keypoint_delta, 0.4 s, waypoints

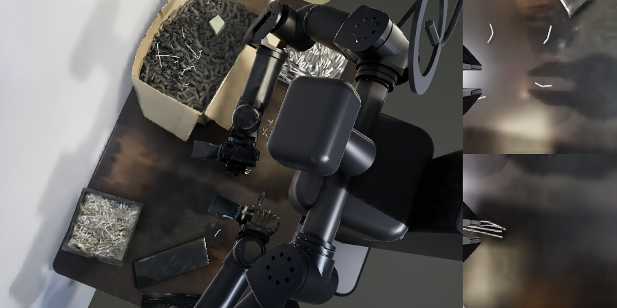R 19 1320 187, 0 100 0, 19 0 98, 13. L 64 1272 16, -1 100 0, 36 0 93, 21. Camera 1356, 0 99 17, 100 0 0

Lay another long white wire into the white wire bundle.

R566491587516499493479500508 L500500500502500504499500495
